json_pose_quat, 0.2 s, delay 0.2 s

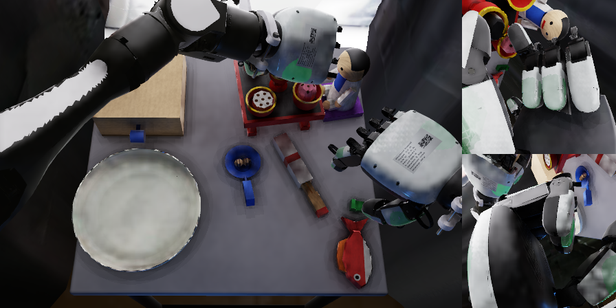R 365 -173 128, -20 68 -71, -75 -57 -34, 51, tips 36 108 76, 38 32 83, 11 74 12, 24 73 -4, 37 72 -19. L 556 -79 129, -8 1 -100, 0 -100 -1, 26, tips 50 -100 60, 49 -49 63, 29 -76 1, 46 -71 -7, 57 -73 -27. Camera 149 0 702, 41 0 -91, 0 -100 0
{"right": {"position": [0.365, -0.173, 0.128], "rotation": [0.297, -0.854, 0.356, 0.239], "gripper": 0.051, "thumb": [0.036, 0.108, 0.076], "index": [0.038, 0.032, 0.083], "middle": [0.011, 0.074, 0.012], "ring": [0.024, 0.073, -0.004], "little": [0.037, 0.072, -0.019]}, "left": {"position": [0.556, -0.079, 0.129], "rotation": [0.006, -0.999, -0.002, 0.041], "gripper": 0.026, "thumb": [0.050, -0.100, 0.060], "index": [0.049, -0.049, 0.063], "middle": [0.029, -0.076, 0.001], "ring": [0.046, -0.071, -0.007], "little": [0.057, -0.073, -0.027]}}

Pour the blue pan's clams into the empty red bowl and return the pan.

{"right": {"position": [0.371, -0.142, 0.118], "rotation": [0.252, -0.904, 0.286, 0.193], "gripper": 0.046}, "left": {"position": [0.557, -0.046, 0.162], "rotation": [-0.002, -0.999, 0.005, 0.041], "gripper": 0.032}}
